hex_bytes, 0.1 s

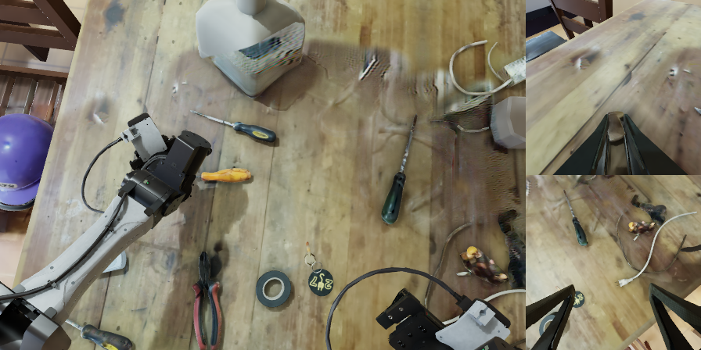R 280 567 -104, 37 83 41, 74 0 -67, 97. L -215 730 227, -44 61 66, 83 0 55, 21. Camera 744, 4 98 21, 100 -4 0

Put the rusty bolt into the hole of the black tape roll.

80080080080080080000B88F80D7627F78077F6D65
